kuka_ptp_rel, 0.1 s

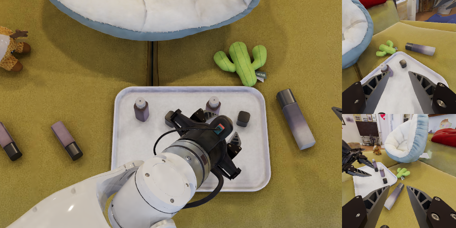R joints -80 -31 83 -54 36 -8 70, 484 -406 142, 61 66 -43, 74 -67 2, 43. L joints 55 -82 -18 -85 -42 40 27, 480 -195 77, 62 -48 -63, -72 -66 -20, 43. Camera 117 -82 895, 44 -2 -90, -5 -100 0

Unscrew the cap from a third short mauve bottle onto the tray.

R: PTP_REL {A1 0.10, A2 0.01, A3 -0.09, A4 0.11, A5 0.05, A6 -0.03, A7 0.02}
R: GRIP(44.3)
L: PTP_REL {A1 -2.37, A2 3.25, A3 2.08, A4 -1.46, A5 1.41, A6 -0.95, A7 -4.58}
L: GRIP(43.7)
